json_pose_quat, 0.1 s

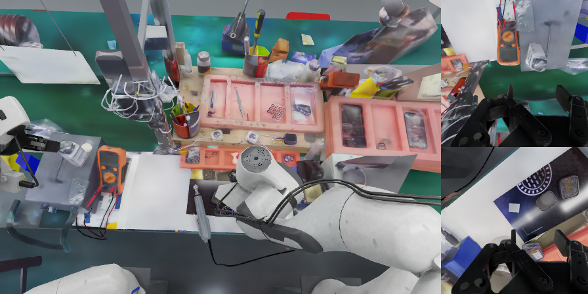R 329 -59 112, 4 -4 -100, 57 82 -1, 60. L 356 487 384, 31 -5 -95, 16 99 1, 67. Camera 74 35 1075, 39 0 -92, 4 -100 2
{"right": {"position": [0.329, -0.059, 0.112], "rotation": [0.024, 0.296, 0.955, -0.013], "gripper": 0.060}, "left": {"position": [0.356, 0.487, 0.384], "rotation": [0.156, 0.082, 0.984, -0.010], "gripper": 0.067}}

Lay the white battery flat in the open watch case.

{"right": {"position": [0.302, -0.070, 0.061], "rotation": [0.006, 0.321, 0.947, 0.000]}, "left": {"position": [0.355, 0.487, 0.384], "gripper": 0.068}}
